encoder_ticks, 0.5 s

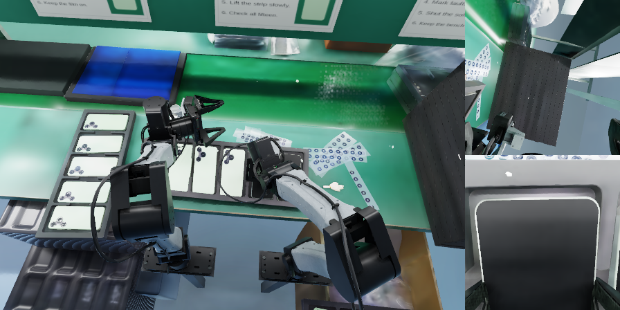R joints 29 73 38 -25 16 25, 281 -68 69, 55 0 -83, -1 -100 0, 70. L joints 12 86 42 31 75 -89, 360 78 220, 44 -90 -6, 22 4 97, 97. Camera -126 16 832, 51 2 -86, 7 -100 1
2376,2877,2475,1767,2225,2334,70,2185,3031,2524,2396,2907,1037,97

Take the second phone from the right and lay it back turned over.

2376,2877,2475,1766,2214,2334,59,2185,3031,2524,2396,2907,1037,98
